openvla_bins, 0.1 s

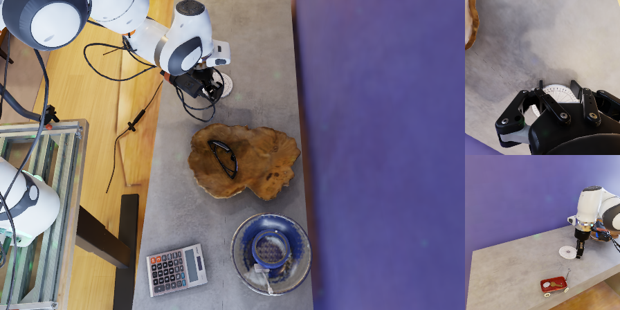R -87 -196 1142, 3 45 89, -75 -58 32, 61. Camera 937, 0 -45 -89

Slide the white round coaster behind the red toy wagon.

131 125 130 129 128 128 177
